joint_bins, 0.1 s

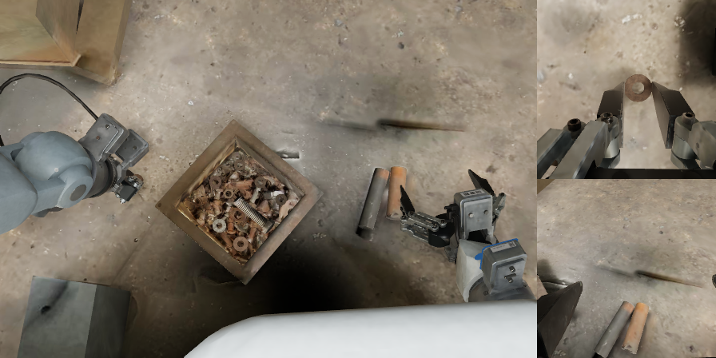R joints -113 72 28 123 12 -14 2, 311 -213 231, 81 13 -57, 16 -99 1, 101. L joints -1 -37 90 -89 -75 25 -6, 375 252 60, 17 -18 -97, -69 -72 1, 22. Camera 106 40 1189, 22 -1 -98, -6 -100 0

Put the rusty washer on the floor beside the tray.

128 128 128 128 128 128 128 255 131 124 128 135 128 125 130 47
